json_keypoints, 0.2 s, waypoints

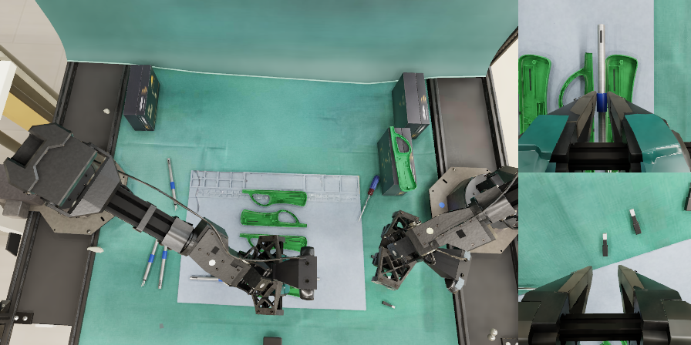R -119 -234 55, 1 1 -100, -94 35 0, 24. L -176 -26 49, 1 -48 -88, -100 0 -1, 9. Camera -236 27 890, 33 2 -94, 5 -100 0
{"right": {"points": [-120.0, -234.4, 175.3, -98.9, -241.4, 55.4, -139.7, -226.0, 55.2]}, "left": {"points": [-176.5, 31.7, 154.3, -190.1, -26.3, 49.2, -161.0, -26.2, 49.4]}}

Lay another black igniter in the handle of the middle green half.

{"right": {"points": [-120.7, -234.7, 171.7, -99.2, -241.8, 51.8, -140.7, -226.0, 51.7]}, "left": {"points": [-173.6, 24.6, 152.9, -182.7, -33.5, 47.8, -162.7, -33.4, 47.9]}}
